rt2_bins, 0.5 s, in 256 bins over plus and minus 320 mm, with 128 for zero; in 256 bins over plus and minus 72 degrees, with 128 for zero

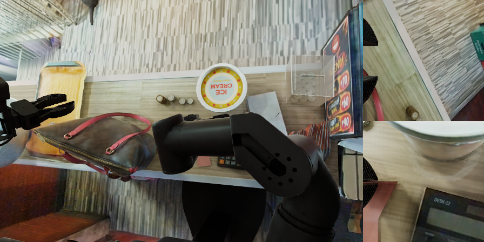R 392 -16 33, 15 3 -99, -97 -17 -16, 2. L 451 401 252, 46 -32 -83, -52 -85 5, 41. Camera 306 -204 844, 12 30 -95, 3 -95 -30

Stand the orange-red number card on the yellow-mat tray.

0 125 126 155 146 125 118 255 127 118 130 127 123 124 158
